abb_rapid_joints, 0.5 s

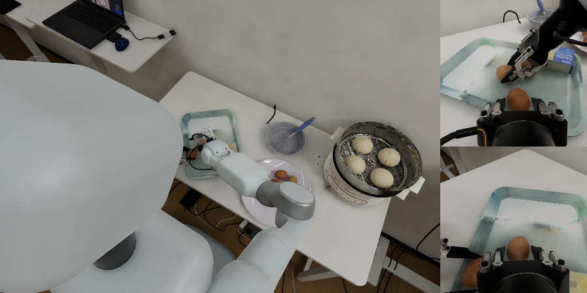R joints -1 82 -70 71 82 -25 22, 521 204 26, 41 49 -77, 76 -64 0, 52. L joints 20 -23 66 -102 -65 -8 -16, 440 221 24, 66 -39 -64, -51 -86 0, 52. Camera 31 -186 1071, 42 26 -87, 53 -85 0
T_ROB_R: MoveAbsJ [-1.0,81.7,-70.0,70.6,81.5,-25.0,21.7], vmax, fine, tool0;
T_ROB_R: g_MoveTo 52.0;
T_ROB_L: MoveAbsJ [20.4,-23.1,66.3,-102.4,-64.8,-8.2,-16.3], vmax, fine, tool0;
T_ROB_L: g_MoveTo 52.4;

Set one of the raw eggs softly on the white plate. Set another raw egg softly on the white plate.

T_ROB_R: MoveAbsJ [1.7,80.3,-70.3,74.9,85.3,-26.2,24.6], vmax, fine, tool0;
T_ROB_R: g_MoveTo 35.4;
T_ROB_L: MoveAbsJ [19.1,-20.9,65.7,-105.4,-65.6,-6.1,-16.3], vmax, fine, tool0;
T_ROB_L: g_MoveTo 36.7;
